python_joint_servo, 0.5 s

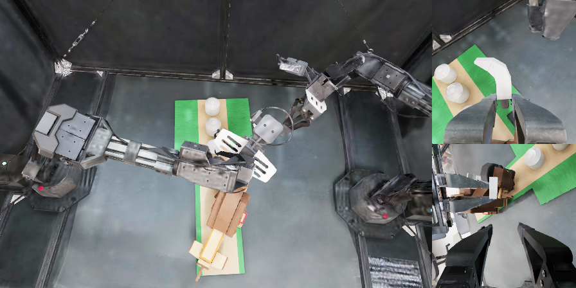R joints -47 -19 29 46 74 -30, 107 -169 233, -36 60 -71, 74 -27 -61, 33. L joints -8 33 -30 48 79 -69, 72 -92 201, 68 -26 -68, -52 -83 -20, 14. Camera -260 -17 867, 44 2 -90, 8 -100 1
right.servo_j([-0.828, -0.335, 0.515, 0.799, 1.299, -0.528])
right.gripper.move(0.033)
left.servo_j([-0.147, 0.573, -0.515, 0.831, 1.382, -1.206])
left.gripper.move(0.014)

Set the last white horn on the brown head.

right.servo_j([-0.836, -0.337, 0.518, 0.800, 1.298, -0.528])
right.gripper.move(0.034)
left.servo_j([-0.152, 0.698, -0.664, 0.904, 1.397, -1.263])
left.gripper.move(0.000)
